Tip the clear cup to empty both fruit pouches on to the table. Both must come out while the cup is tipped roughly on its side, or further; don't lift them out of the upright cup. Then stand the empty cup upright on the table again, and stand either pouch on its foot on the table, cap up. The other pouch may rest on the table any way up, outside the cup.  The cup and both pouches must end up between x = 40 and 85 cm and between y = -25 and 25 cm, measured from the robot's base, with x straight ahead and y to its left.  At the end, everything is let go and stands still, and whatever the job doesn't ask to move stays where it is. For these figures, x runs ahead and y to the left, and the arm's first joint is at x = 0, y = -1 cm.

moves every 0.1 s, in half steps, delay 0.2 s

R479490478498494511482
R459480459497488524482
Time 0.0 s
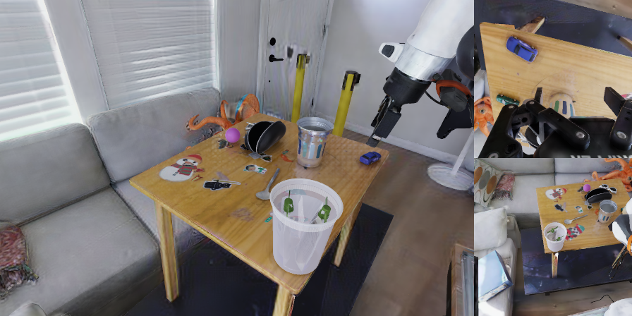C532 R582582400484597521454511412088e681504307

R456478454497488527485
R451472444497486530477
R449468437497486533483
R448468436496486531485
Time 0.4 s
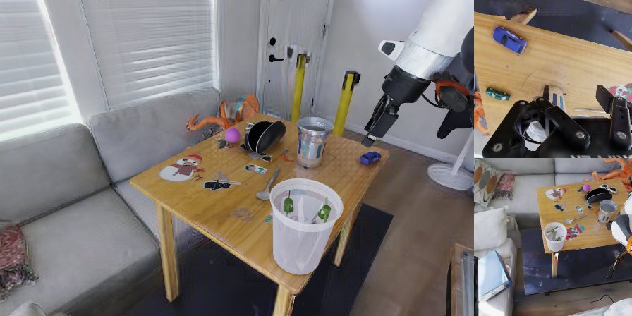C532 R576580395475595518457506410068e684506307

R446468431496486531478
R445468430496486531482
R445468430497486530485
R442466430497486530488
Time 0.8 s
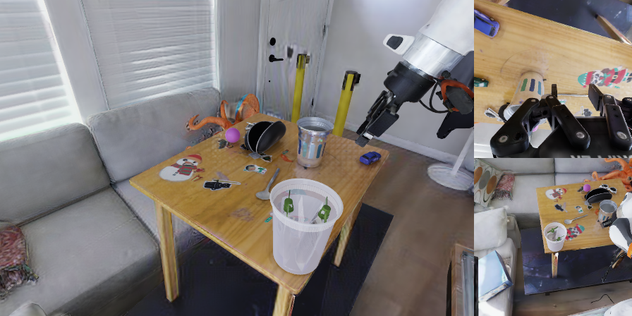C532 R567575386461591514462498408040e690508308

R441466429497486530493
R441466429497486530493
R441468429497486530500
R441470429497486530500
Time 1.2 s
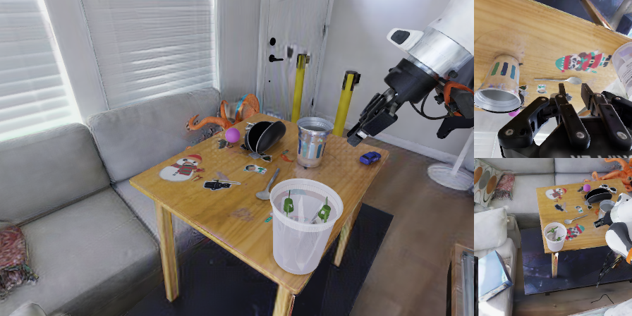C532 R557570376449585510468492406027e694510311

R442470430497486527500
R439472430497486530500
R439474433497486530500
R445478438497488527500
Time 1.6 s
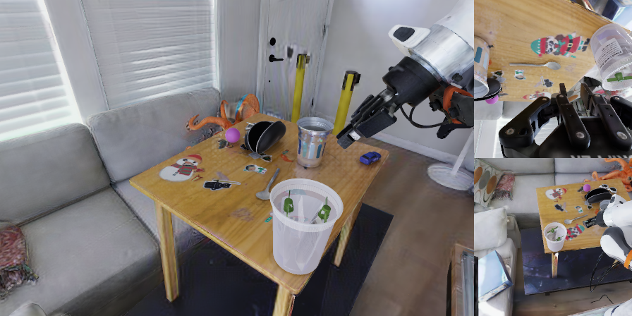C532 R548566366438578504476486404027e696510315

R461486456498490520500
R465492467498490520500
R469494477499492518500
R471496479498492517500
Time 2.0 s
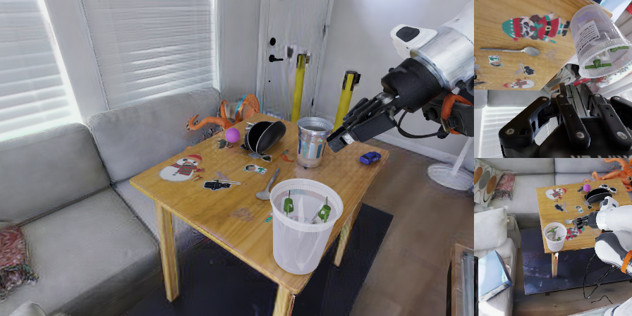C532 R540563357429570500483482403027e697510320

R475498480498492514500
R478498482499494513500
R481498488500494511500
R483498489499496510500
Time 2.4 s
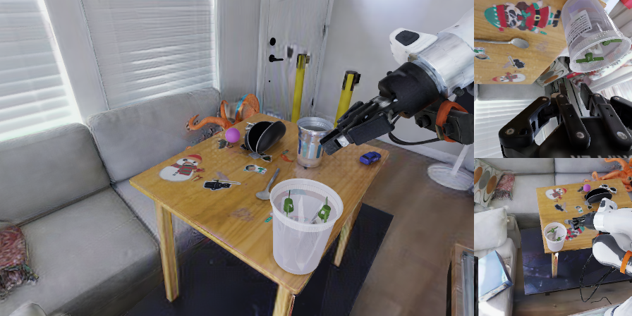C532 R536562353424565496487480403027e696510325

R483500489499496510500
R483498489499496510500
R487500493500496508500
R493500496500496506500
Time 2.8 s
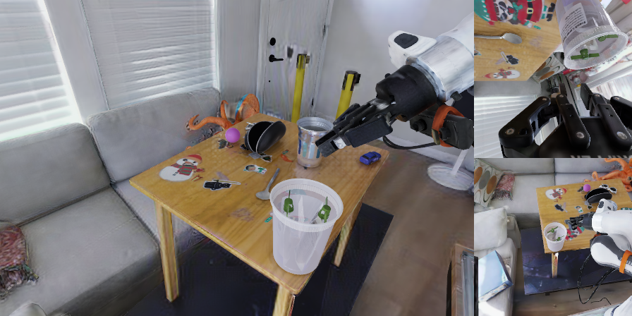C532 R534562351422562495489478403027e696509328

R496502502
R499500504
hold
hold
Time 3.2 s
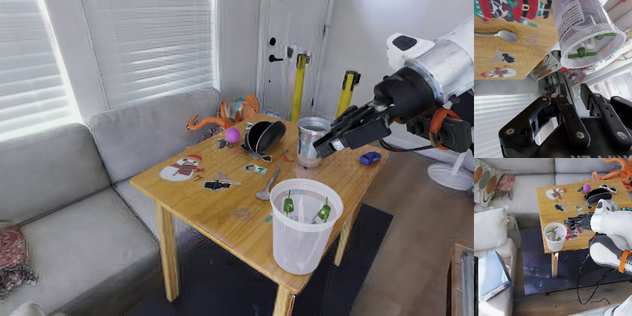C532 R533562351421561494491478403027e695509330

hold
hold
hold
hold
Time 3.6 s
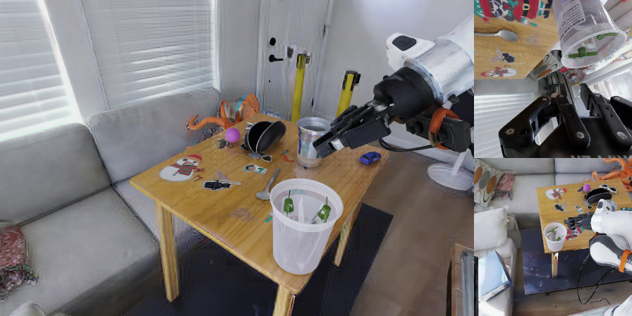C532 R533562351421561494491478403027e695509330

hold
hold
hold
hold
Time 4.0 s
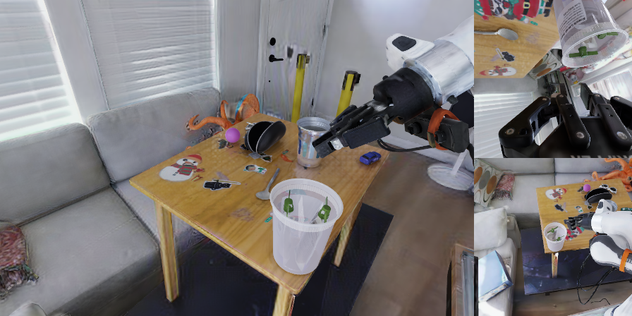C532 R533562351420560493492478403027e695509331

R487522496
R474544495
R464562494
R460570496
R465566497
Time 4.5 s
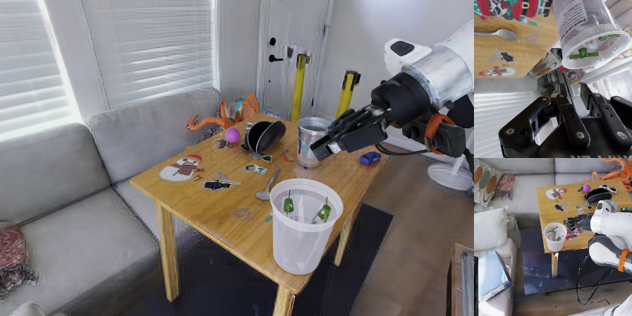C532 R531566350420559493492478403027e692508334

R467560500
R475552501
R479548502
R486530501
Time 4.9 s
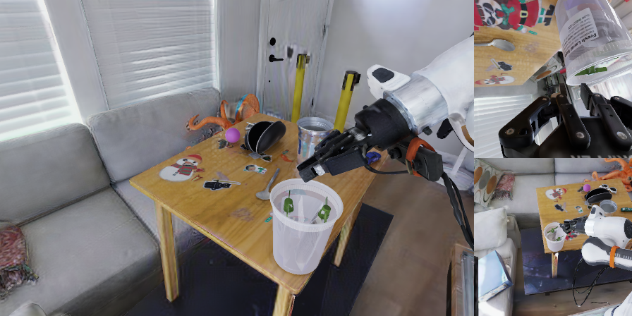C532 R527574350420560493492478403027e684505340

R492516500
R494504500
R496498502
R499496501501500501472
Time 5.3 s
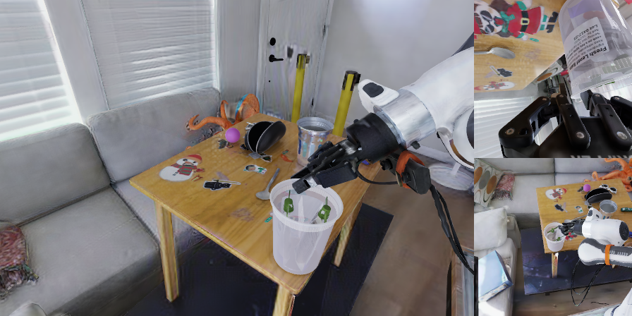C532 R525580350421560493492478403027e679503344

R497496500500500500472
R497496500500500500475
R497496500500500500485
R497496500500500500493
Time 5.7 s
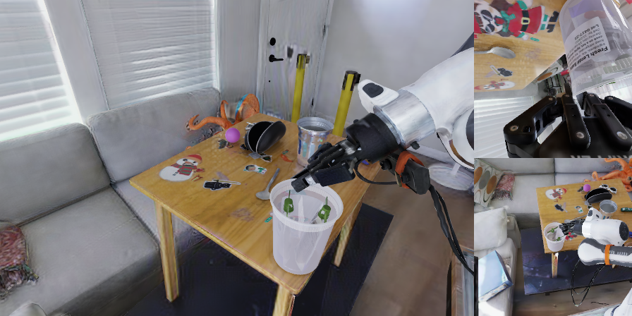C532 R525580350420560494492478403006e679503344

R497496500500500500493
R497496500500500500494
hold
hold
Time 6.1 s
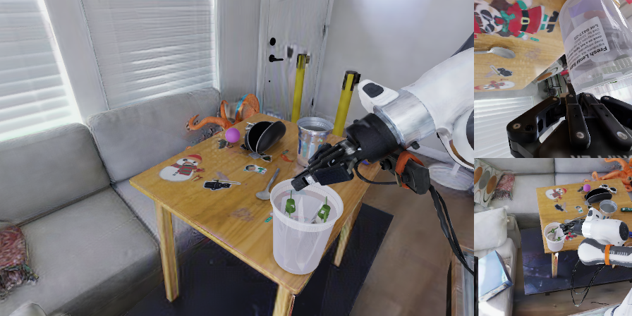C532 R525580350420560494492478403006e679503342

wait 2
R496474499504498496494
R491452498508494488494
R484436496515490481494
R477424501520488478494
R468428508527488473494
R460436514531486469494
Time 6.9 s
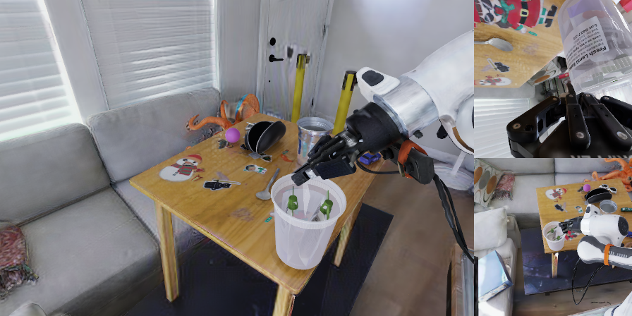C532 R524573348425565493497486401006e679502335

R447448528534484466494
R436456539537484466494
R426468557538484465494
R418476566538484465494
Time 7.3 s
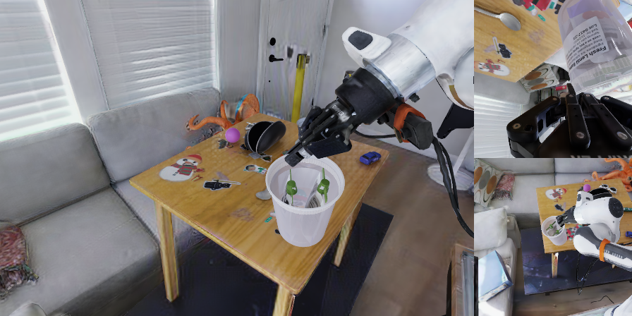C532 R519564349435576498507503400006e674500327

R414488576537484466494
R411496581537482469494
R428498572530486473494
R429502574529486475494
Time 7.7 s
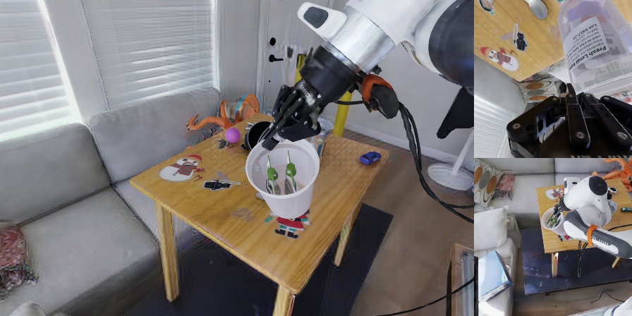C532 R509562357447584507518519403006e659497327

R432500573530486473494
R441498570527486476494
R436500575530486476494
R434502580530486476494
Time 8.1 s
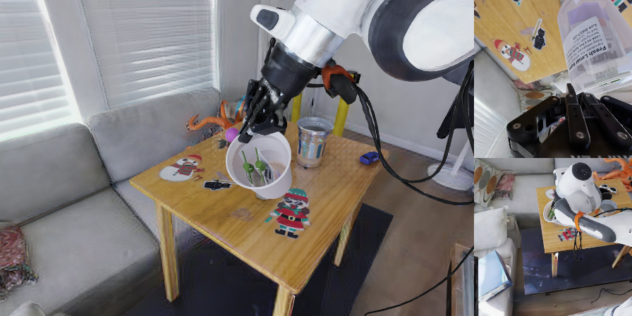C532 R499564366456589515528529409006e644498329

R437502578529488478494
R434506580530486476494
R434508583532486475494
R441506579529486475494
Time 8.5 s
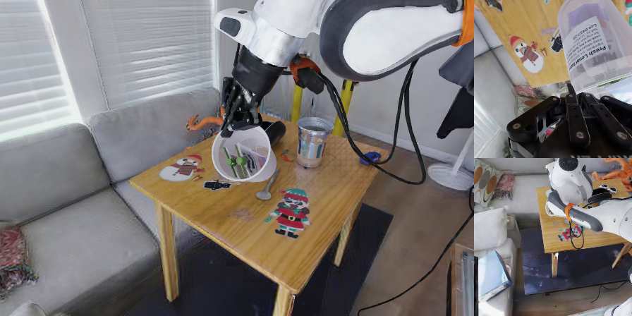C532 R491566375464590524538538416006e631500331

R438510582530486476494
R437512583532486475494
R446510576529488478494
R445516577532486475494
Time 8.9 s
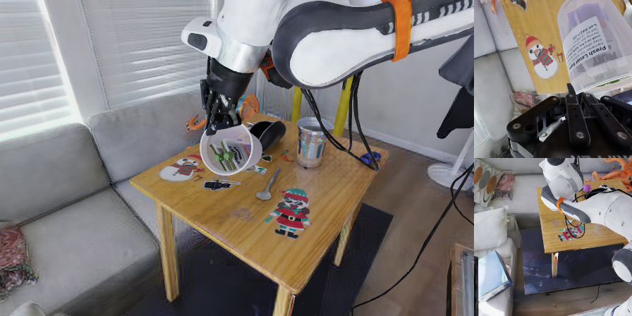C532 R483570384471590533550543425006e618505334

R445520580534484475494
R456514568530488479494
R459520565533486476494
R460524564536484473494
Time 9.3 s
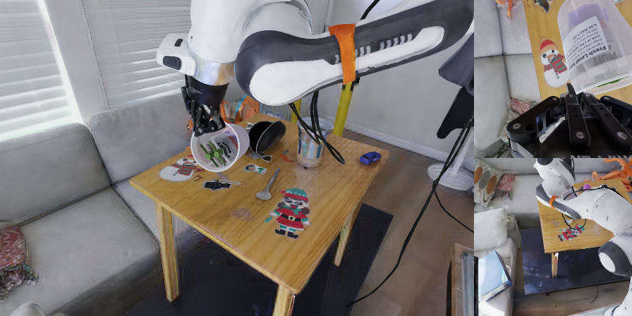C532 R475575393478588543561547436006e607512336

R464526559541482470494
R465530552544480467494
R475526539547480467494
R483522528547480467494
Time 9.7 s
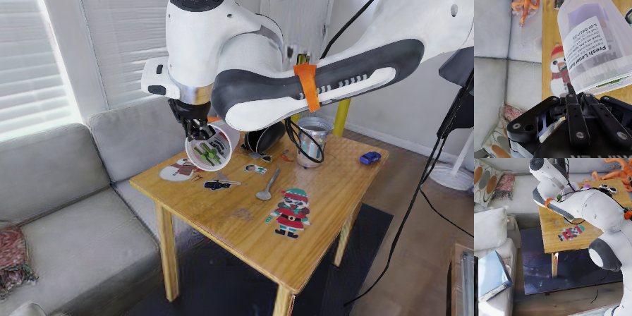C532 R470582399484582555573547450006e598519336

R494514516547482470494
R500508508548484471494
R506502503550488475494
R511502500553492478494
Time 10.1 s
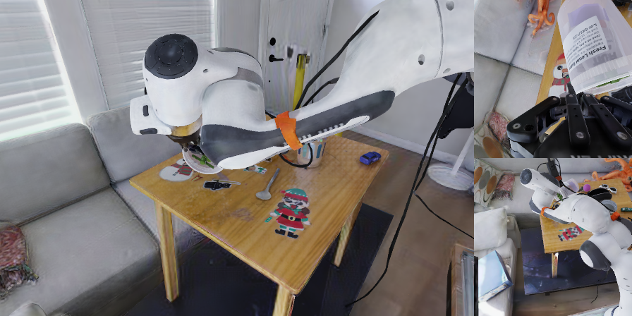C532 R467589400488572569584544469006e591525333

R514500499555498485494
R514496502556502492494
R515488516552504497494
R515480531550504499494
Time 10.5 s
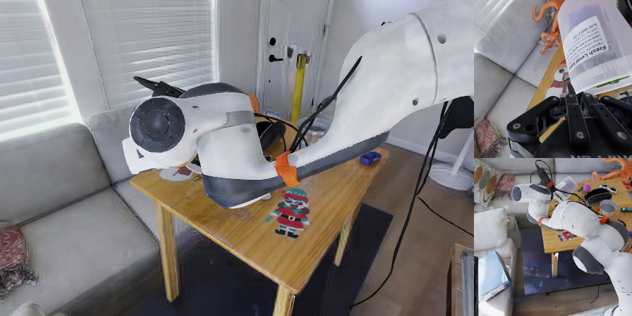C532 R466593398491554583590540484006e588529328

R518470552541504503494
R518462566535504503494
R520456578528504505494
R520454581526504505494
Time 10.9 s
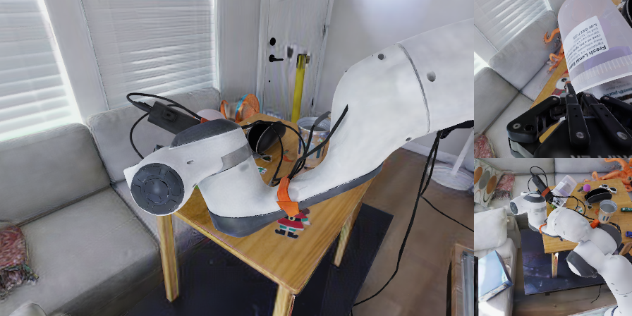C532 R467594402491538592591540492006e586532325

R517456581523504505494
R515462582520502505494
R510466577519500504494
R506468571517500505494
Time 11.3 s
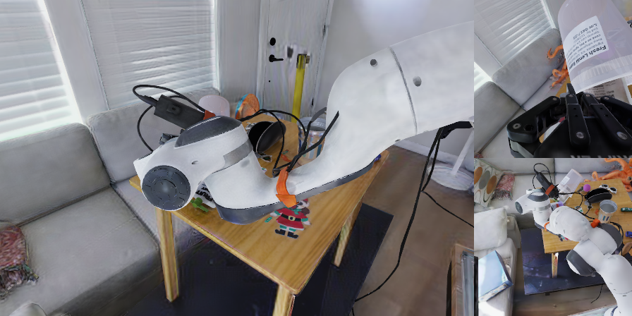C532 R469588413493528596592540495006e585533326

R504470561516500506494
R499476540513500507494
R497476533510498507494
R494476530510498507494
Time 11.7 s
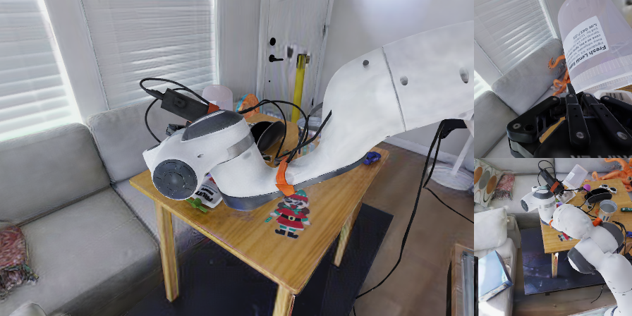C532 R471586422494523597592539497006e585533328

R496476531510498507494
R497478533510498507494
R497480533510498507494
R496482531510498507494
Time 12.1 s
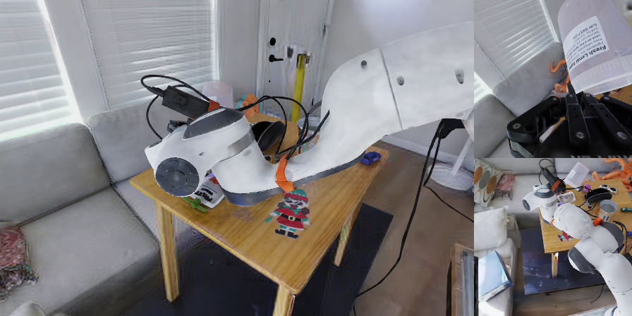C532 R471584424494520598592539498006e585534329

R496482531510500507494
R495482526507500507494
R495484520507498507494
R495486517507498507494
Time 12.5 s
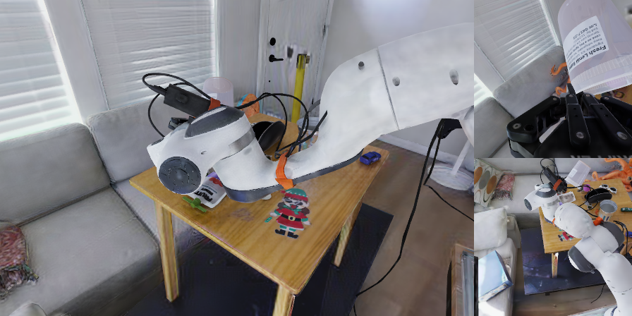C532 R471583427494518598592539499006e584534330

R495486514505498507494
R496488513505498507494
R496488513505498507494
R496488513505500507494
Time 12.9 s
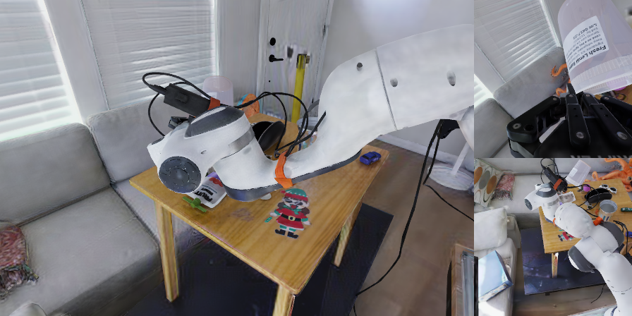C532 R471583427493517598592539499006e584534330

R496488513505500507494
R496488513505500507494
R498488511505500507494
R499488513505500507494
R499490513505500507494
R499492510504498504494
R498492509504498504494
R499492507
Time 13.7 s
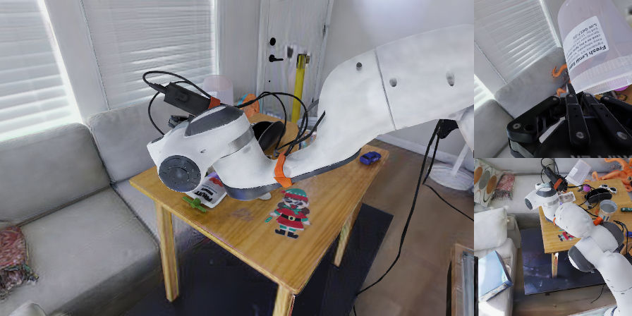C532 R471582428494517598592540499006e584535330

R499492507
R499492507
R499492507
R499494507
R499494507
R499494507
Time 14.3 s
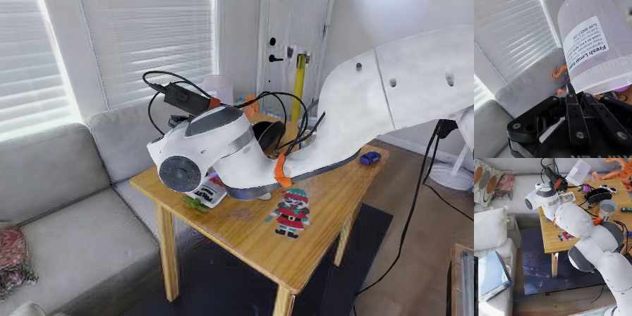C532 R471582428493516598592540500006e584535330

R500496506
R500496506
R499496504
R499496504
R499496504
R501484499486498498494
R505472491469494493494
R512460484454494488494
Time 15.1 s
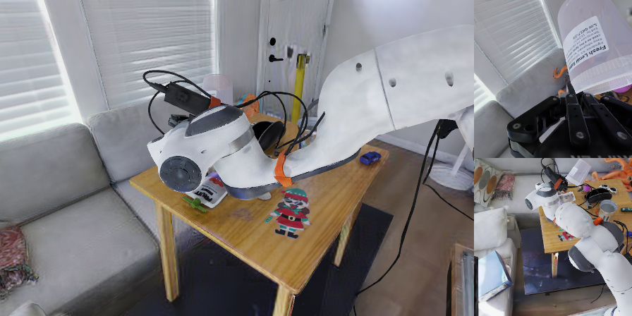C532 R470582428493516598591540500006e585534331

R520448475444492484494
R528444466440490483494
R534450458440488483494
R540462447441488481494
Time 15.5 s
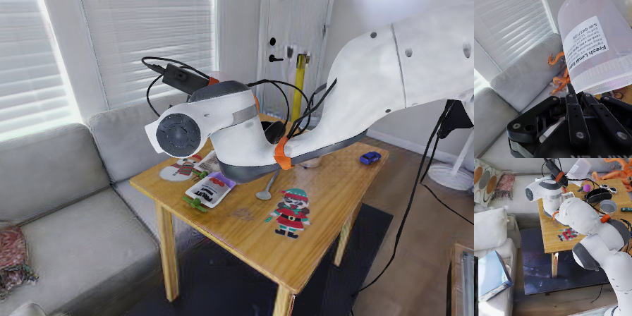C532 R471576427492537592594535494006e589528334

R546470442441488481494
R557480433441488478494
R565484427441488478494
R575486419441488478494
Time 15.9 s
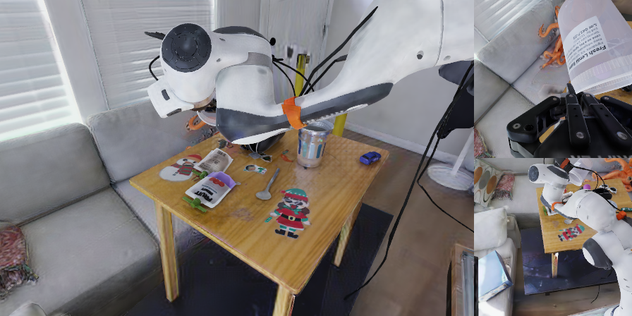C532 R475570422491562578596526490006e596521337

R580486413441488478494
R587484409443488480494
R588484407444488478494
R573488424455488483494
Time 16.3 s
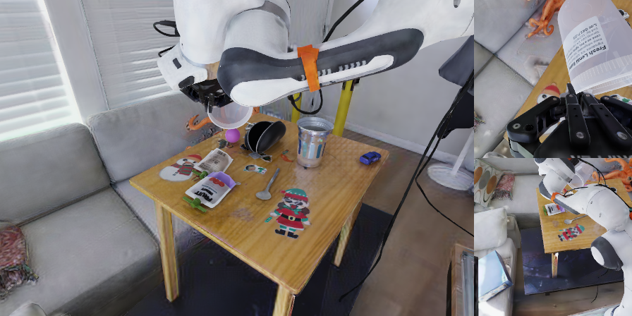C532 R484568412495582557598515488006e602516339

R573484424458488483494
R575482422457488485494
R568484427461490486494
R572474425458488486494
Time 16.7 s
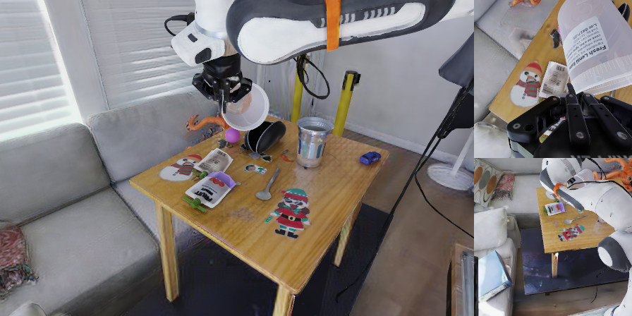C532 R493565404499592539599506489006e607512339

R575468422456488486494
R567470428460488487494
R568464427457488488494
R571462424454488485494
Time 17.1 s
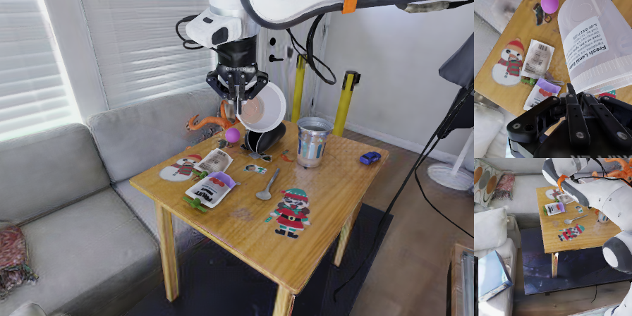C532 R502562396504598522600498491006e611510340

R561468431460488487494
R561466431456486489494
R566464425451486488494
R553472437460488490494
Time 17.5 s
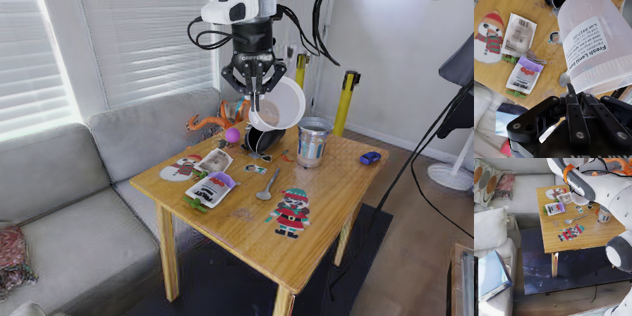C532 R511558388509600504599491495006e613509341

R554468438457488490494
R557468435451486488494
R560478433444484487494
R557486438441484487494
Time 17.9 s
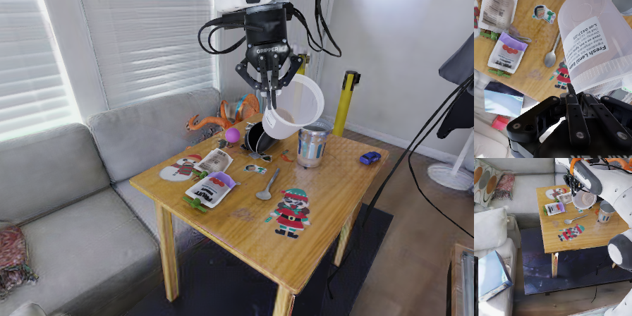C532 R520554380515598484599485500006e613509344

R548510449440484485494
R542526454440484485494
R532544462441484487494
R526552469443484488494
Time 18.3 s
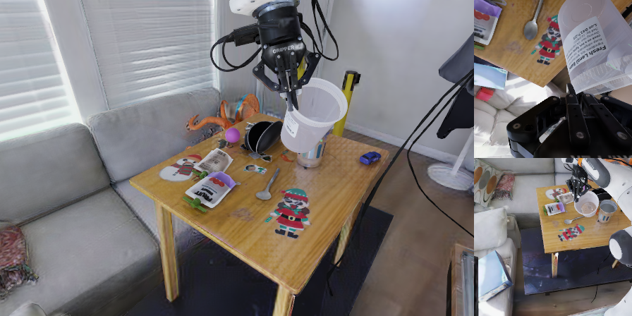C532 R528555374524589460597478509006e612512349

R519554477447486489494
R515552481452486491494
R508548486456488492494
R504542487459488495494
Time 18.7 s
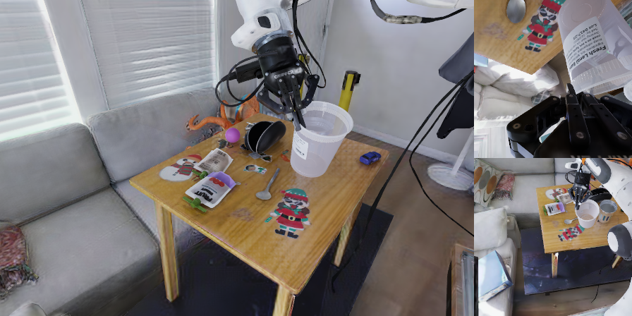C532 R531565373532575441595474518006e608518355

R501520487469490498494
R500514489473490500494
R501508490477492501494
R501500487480492501494
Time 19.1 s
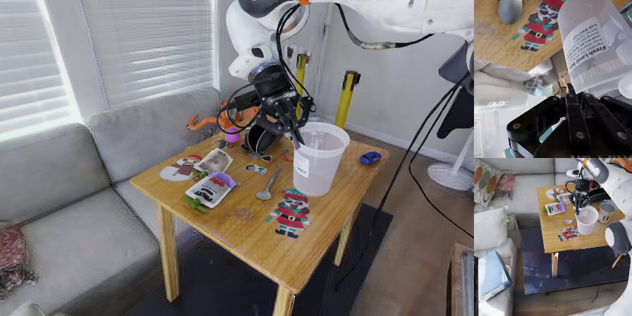C532 R532574373536565433593473523006e604524360

R501500487482492502494
R501500487483492503494
R501500487483492503494
R504492487486494503494
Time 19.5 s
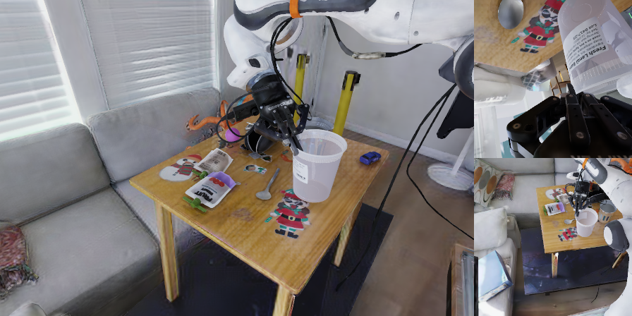C532 R532577373537561430593472525006e602527362

R504492487486494503494
R504492487486494503494
R502496486486494503494
R502494486486494503494
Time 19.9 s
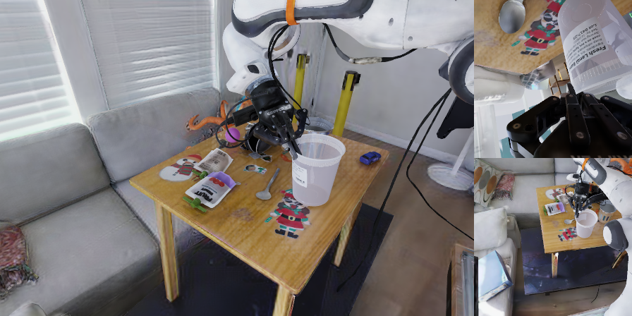C532 R532579374538560429592473526006e601528363

R502494486486494503494
R502494486486494503494
R502494486486494503494
R501494484487494502494
R501494484489494503524
